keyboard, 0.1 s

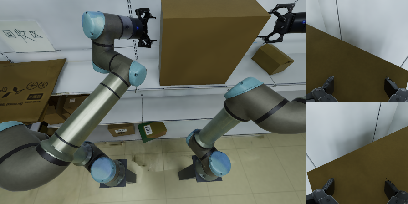R 491 347 637, -74 38 55, 2 83 -55, 88. L 5 348 617, 64 41 66, -3 -84 54, 88. Camera 1757, -1 85 53, 100 1 0

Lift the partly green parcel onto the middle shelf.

R> f4 s1 L> a1 f4 s3
